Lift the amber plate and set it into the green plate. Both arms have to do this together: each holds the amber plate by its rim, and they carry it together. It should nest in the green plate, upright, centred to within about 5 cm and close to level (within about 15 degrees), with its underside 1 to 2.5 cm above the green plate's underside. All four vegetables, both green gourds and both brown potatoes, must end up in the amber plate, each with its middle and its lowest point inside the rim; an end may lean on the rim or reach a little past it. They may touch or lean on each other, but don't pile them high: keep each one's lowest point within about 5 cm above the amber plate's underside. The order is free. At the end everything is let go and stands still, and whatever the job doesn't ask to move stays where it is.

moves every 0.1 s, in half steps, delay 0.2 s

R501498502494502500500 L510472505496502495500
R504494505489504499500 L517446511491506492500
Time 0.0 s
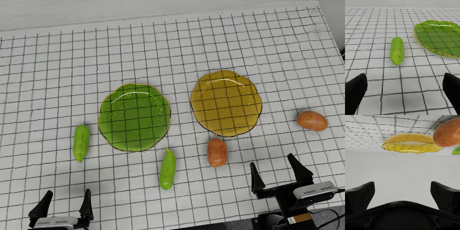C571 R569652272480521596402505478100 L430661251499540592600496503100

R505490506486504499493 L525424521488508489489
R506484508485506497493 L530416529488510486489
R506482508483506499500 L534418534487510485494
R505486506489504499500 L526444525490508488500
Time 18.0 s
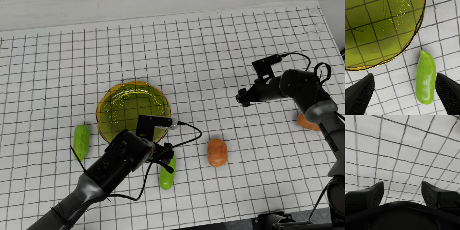C571 R566666325484594529409497458070 L487663276505599516599497485084

R563500478496480493508 L532522470510498505500
R567500474496478493508 L534534469508498504500
R580502471495474491500 L539546462505498503500
R562502474496480493500 L528540471
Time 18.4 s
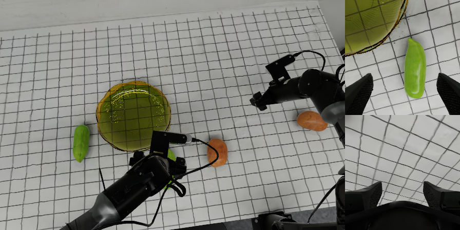C571 R578667324485595528415502448077 L494665269503598522599501485084

R559500471498478494508 L512528487
R564500467498476494508 L502518499
R574500461496472493505 L495512504
R558500467496478495500 L495512504
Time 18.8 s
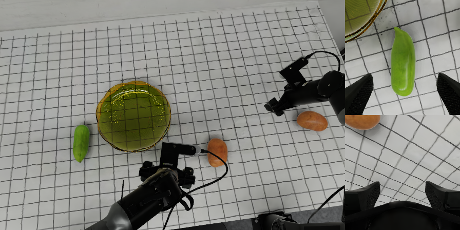C571 R590667321486595527421506439084 L498669265502597522599501486084

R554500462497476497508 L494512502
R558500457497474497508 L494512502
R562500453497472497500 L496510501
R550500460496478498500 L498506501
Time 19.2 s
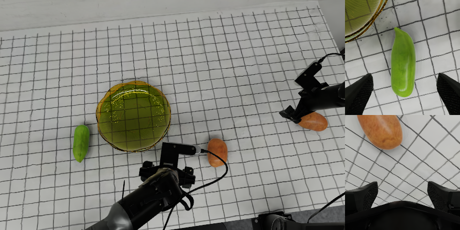C571 R601667316487596525430509429092 L498669265502597523599502486084

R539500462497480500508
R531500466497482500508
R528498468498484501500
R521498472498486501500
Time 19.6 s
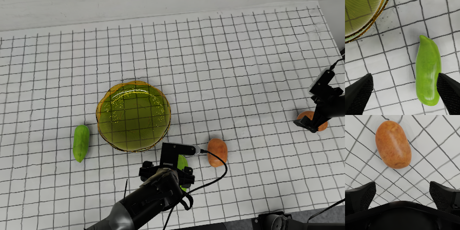C571 R610668311486596524438510422099 L497670266501597523599502486084

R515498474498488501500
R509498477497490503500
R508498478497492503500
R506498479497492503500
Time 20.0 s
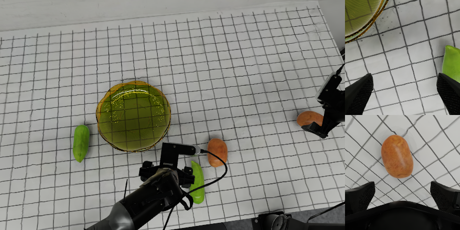C571 R614668308486596524443512418099 L497670266501597523599502486084

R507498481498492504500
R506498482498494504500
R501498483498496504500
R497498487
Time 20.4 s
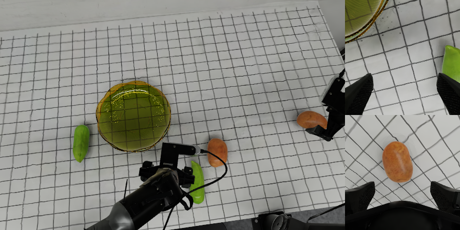C571 R616668307486596523446512417099 L497670266501597523599502486084

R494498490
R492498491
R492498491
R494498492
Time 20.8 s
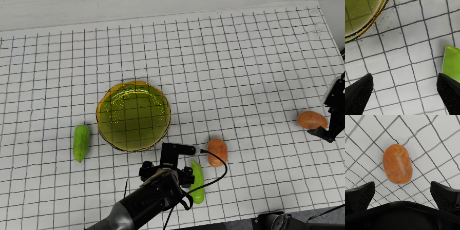C571 R617668306485596523447512416099 L497670266501597523599502486084

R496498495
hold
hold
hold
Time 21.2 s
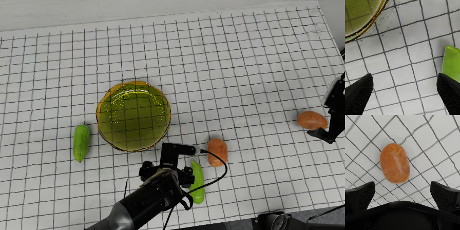C571 R616667305484596522447510416099 L497670266501597523599502486084

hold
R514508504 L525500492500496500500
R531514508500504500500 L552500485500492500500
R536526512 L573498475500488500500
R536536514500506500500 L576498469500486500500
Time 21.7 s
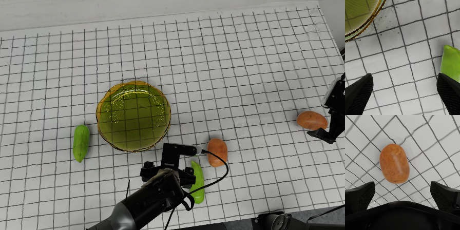C571 R617668305483596522446510416099 L501671265501597523599502487084

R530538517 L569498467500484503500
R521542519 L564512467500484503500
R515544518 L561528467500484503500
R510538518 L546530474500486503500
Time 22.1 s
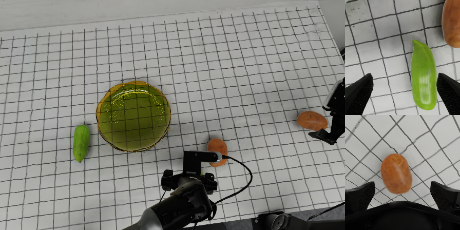C571 R621674305482596521445507417099 L515671260500597524600501494084

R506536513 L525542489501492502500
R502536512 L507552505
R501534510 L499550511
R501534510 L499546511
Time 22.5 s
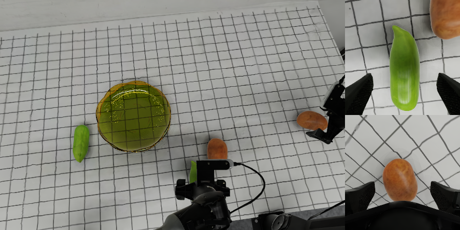C571 R622678307483596522444509417099 L520677256498597524600503499084

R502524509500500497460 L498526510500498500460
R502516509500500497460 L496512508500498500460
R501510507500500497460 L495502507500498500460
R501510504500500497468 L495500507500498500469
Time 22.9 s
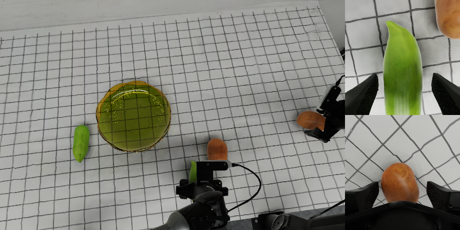C571 R622681307483596522444509418076 L521684256498597524600503498060

R501510504500500497472 L495500507500498500475
R502508506500500497472 L495500507501498502476
R501506504502500499472 L495500504501498502477
R503506503 L497500503
